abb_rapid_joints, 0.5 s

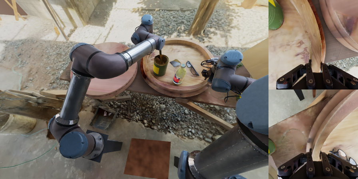R joints 78 -68 116 -154 -94 12, 605 -360 56, 26 -13 -96, 40 91 -1, 29. L joints 65 -35 52 -118 -87 -10, 850 116 59, 19 -4 -98, 25 97 1, 34. Camera 78 0 764, 43 20 -88, 23 -97 -11
T_ROB_R: MoveAbsJ [78.1,-68.2,115.5,-153.6,-93.8,12.0], vmax, fine, tool0;
T_ROB_R: g_MoveTo 28.9;
T_ROB_L: MoveAbsJ [65.4,-35.0,52.3,-117.6,-87.4,-9.7], vmax, fine, tool0;
T_ROB_L: g_MoveTo 33.5;

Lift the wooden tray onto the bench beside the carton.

T_ROB_R: MoveAbsJ [78.2,-67.2,115.8,-155.6,-93.9,12.0], vmax, fine, tool0;
T_ROB_R: g_MoveTo 0.4;
T_ROB_L: MoveAbsJ [65.4,-35.0,52.8,-119.1,-87.4,-9.8], vmax, fine, tool0;
T_ROB_L: g_MoveTo 0.0;
